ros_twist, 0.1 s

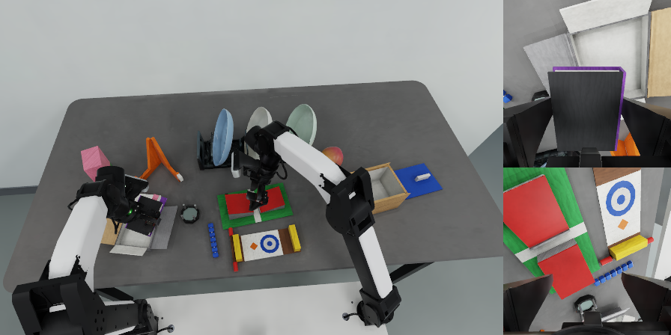R 317 1 102, -28 32 -90, -93 15 35, 85. L 269 319 103, 19 -8 -98, 39 92 0, 72. Camera -85 25 878, 55 -3 -83, -6 -100 -1

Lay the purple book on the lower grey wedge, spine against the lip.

right_twist: {linear: {x: -0.033, y: -0.088, z: 0.064}, angular: {x: 0.68, y: 0.72, z: -0.74}}
right_gripper: {position: 0.086}
left_twist: {linear: {x: 0.029, y: -0.186, z: 0.094}, angular: {x: -0.33, y: -0.96, z: -1.08}}
left_gripper: {position: 0.057}
